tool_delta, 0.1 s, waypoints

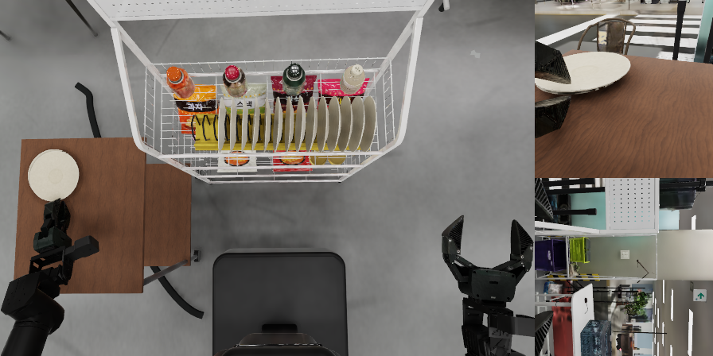R 400 733 10, 9 1 100, 100 0 -9, 94. L -653 1075 33, -26 55 79, 19 83 -52, 14. Camera 1097, -4 99 10, 100 4 0

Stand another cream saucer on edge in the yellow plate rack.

R500500500501500500500 L500492512501501499486
